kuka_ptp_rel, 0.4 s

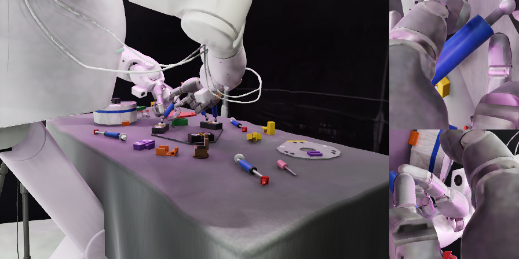R joints 71 -42 -2 87 -55 23 2, 363 -1 114, -63 62 -47, -76 -37 53, 35, tips -52 -75 197, -49 -117 196, -27 -78 95, -8 -80 90, 11 -87 79. L joints 66 -48 3 82 -51 28 -12, 389 95 58, -58 -65 -49, 68 -5 -73, 24, tips -49 78 192, -48 111 192, -30 81 94, -8 84 90, 10 90 79. Camera -225 -891 267, 58 78 -22, 80 -60 0

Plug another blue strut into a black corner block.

R: GRIP(37.7)
L: PTP_REL {A1 0.17, A2 -0.06, A3 0.03, A4 -0.17, A5 0.01, A6 0.21, A7 -0.11}
L: GRIP(32.2)
L: SET_thumb({thumb_x -1.2, thumb_y -2.4, thumb_z 0.9})
L: SET_index({index_x -1.1, index_y 2.6, index_z 0.9})
